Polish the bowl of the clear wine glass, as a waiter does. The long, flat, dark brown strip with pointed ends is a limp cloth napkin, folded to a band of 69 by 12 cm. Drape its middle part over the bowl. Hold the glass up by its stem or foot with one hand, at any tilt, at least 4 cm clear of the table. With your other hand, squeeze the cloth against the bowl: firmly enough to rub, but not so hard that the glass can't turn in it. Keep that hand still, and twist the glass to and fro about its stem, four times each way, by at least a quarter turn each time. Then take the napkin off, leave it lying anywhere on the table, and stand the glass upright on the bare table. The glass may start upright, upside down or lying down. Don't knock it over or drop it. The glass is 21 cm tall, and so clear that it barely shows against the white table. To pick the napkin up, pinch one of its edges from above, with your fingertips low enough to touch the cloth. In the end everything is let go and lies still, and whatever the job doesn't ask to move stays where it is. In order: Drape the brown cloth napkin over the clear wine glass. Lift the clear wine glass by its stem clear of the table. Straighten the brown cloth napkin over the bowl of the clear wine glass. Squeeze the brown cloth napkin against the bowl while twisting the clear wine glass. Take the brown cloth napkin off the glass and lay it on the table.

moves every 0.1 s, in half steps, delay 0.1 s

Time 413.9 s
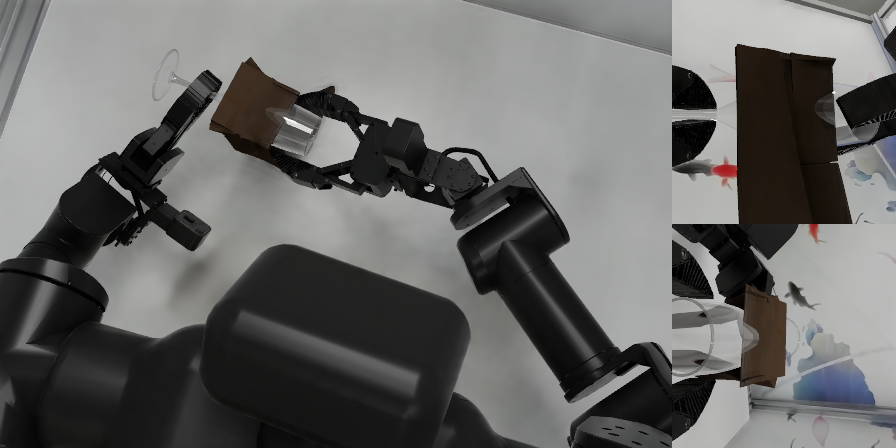C579 R482773335410522537538500593070e578730241 L461765350563455563519588544008e406728258

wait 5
R496500501500500500518
R492500502500500500518
R490502500500500500531
R490506500500500498523
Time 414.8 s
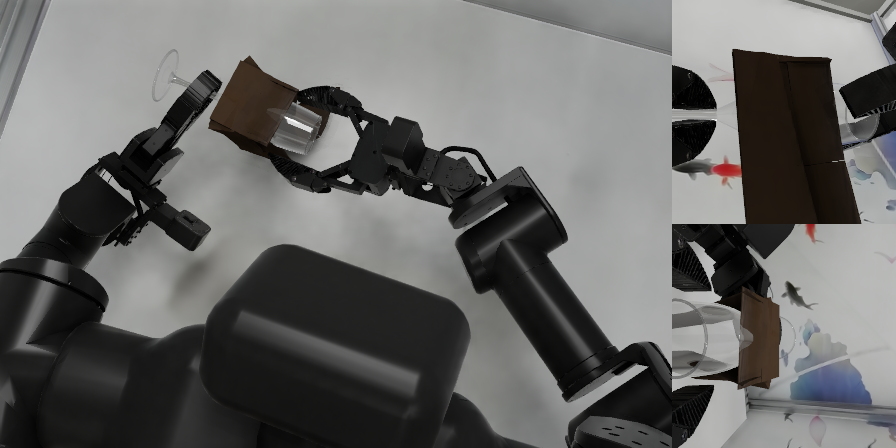C579 R481772336409521537538500593086e577730241 L461765350563455563518588544008e406728258

R488506502500500498515
R484506503500500498506
R481508506
R478510504
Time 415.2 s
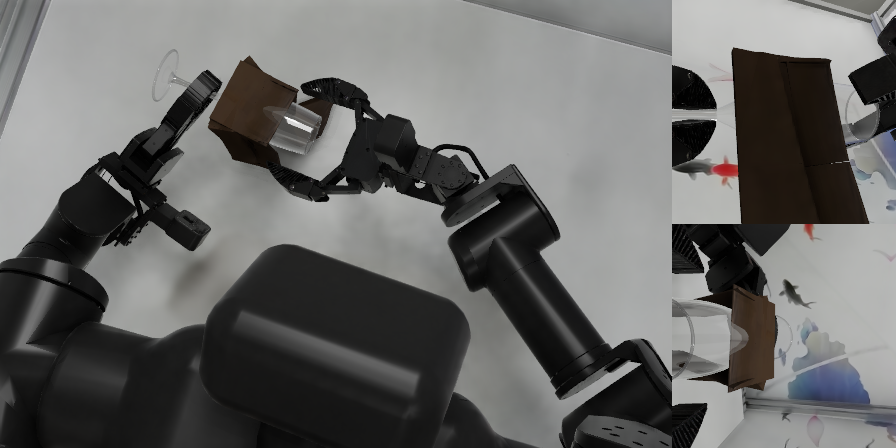C579 R479771337410520538538500592106e576731242 L461765350563455563518588544008e406728258

R479508506
R479508506
R485508505
R490508502
